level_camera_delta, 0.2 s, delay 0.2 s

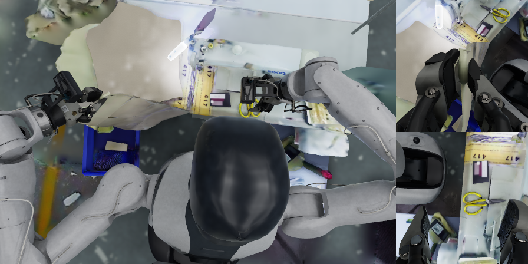R 163 862 178, -56 83 0, 3 2 100, 84. L -271 743 150, 70 54 47, 56 0 -83, 9. Camera 1516, -1 100 8, 100 1 0

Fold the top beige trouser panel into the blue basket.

R402431498499484534501 L591505490500527502491
